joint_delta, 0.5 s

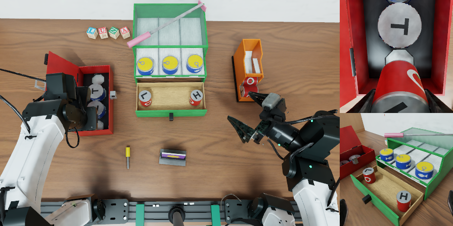R joints -14 52 24 5 -61 -20, 276 -168 236, 66 72 -21, 74 -67 1, 94. L joints 5 79 52 -48 0 3, 272 284 109, 23 2 -97, 7 -100 -1, 44. Camera 72 39 785, 32 -2 -95, 0 -100 3

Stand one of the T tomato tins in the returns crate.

R501500500500499501501 L501600504531499501456
